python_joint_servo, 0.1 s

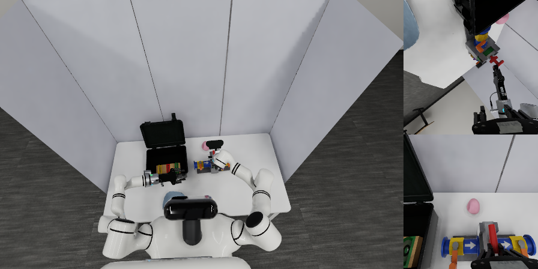R joints 52 100 -125 -73 33 68 53, 497 -128 189, 51 4 -86, 7 -100 0, 14. L joints -21 -106 84 59 75 82 -222, 349 68 270, 21 -94 -25, 82 3 58, 43. Camera -125 -44 1376, 56 -1 -83, -4 -100 -2
right.servo_j([0.915, 1.743, -2.177, -1.281, 0.572, 1.189, 0.930])
right.gripper.move(0.014)
left.servo_j([-0.364, -1.843, 1.460, 1.024, 1.315, 1.427, -3.877])
left.gripper.move(0.043)

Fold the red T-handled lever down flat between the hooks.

right.servo_j([0.932, 1.759, -2.178, -1.264, 0.567, 1.199, 0.936])
right.gripper.move(0.009)
left.gripper.move(0.044)
